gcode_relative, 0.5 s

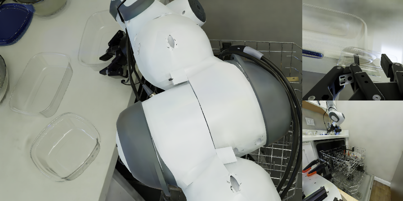R 588 438 56, -3 85 -53, -97 -14 -17, 41. Camera -4 0 856, 49 29 -82, 14 -96 -26

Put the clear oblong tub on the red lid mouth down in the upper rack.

G91 G1 X0.1 Y-0.2 Z-0.5 A0.0 B0.0 C0.0 S36.2
